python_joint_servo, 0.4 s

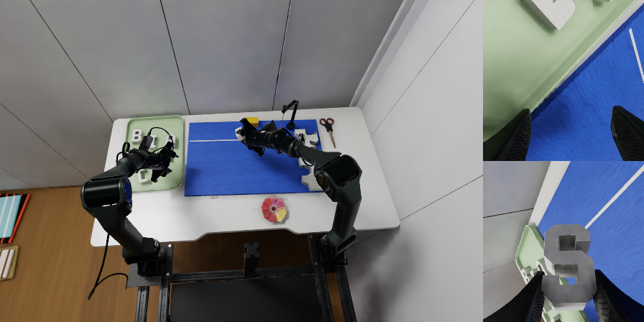R joints 28 111 -68 68 11 15, 428 -25 156, 57 53 -63, -49 -40 -78, 37. L joints 6 99 -47 -51 28 -7, 359 260 94, 40 -31 -86, 71 -48 51, 59. Camera -169 14 1057, 47 -3 -88, -6 -100 0
right.servo_j([0.492, 1.934, -1.184, 1.190, 0.191, 0.257])
right.gripper.move(0.037)
left.servo_j([0.104, 1.724, -0.814, -0.888, 0.482, -0.124])
left.gripper.move(0.059)

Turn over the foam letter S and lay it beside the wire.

right.servo_j([0.512, 1.936, -1.112, 0.997, -0.004, 0.223])
right.gripper.move(0.017)
left.servo_j([0.153, 1.651, -0.680, -0.651, 0.252, -0.103])
left.gripper.move(0.060)
